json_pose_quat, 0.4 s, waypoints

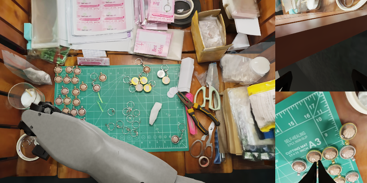R 494 -19 34, 1 1 -100, 43 90 1, 3. L 365 232 146, 79 -3 -62, -62 2 -79, 89. Camera 442 -233 744, 21 -2 -98, -2 -100 2
{"right": {"position": [0.494, -0.019, 0.034], "rotation": [0.002, 0.219, 0.976, 0.004], "gripper": 0.003}, "left": {"position": [0.365, 0.232, 0.146], "rotation": [0.303, -0.625, 0.646, -0.317], "gripper": 0.089}}

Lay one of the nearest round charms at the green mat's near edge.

{"right": {"position": [0.491, -0.023, 0.016], "rotation": [0.002, 0.222, 0.975, 0.002], "gripper": 0.004}}
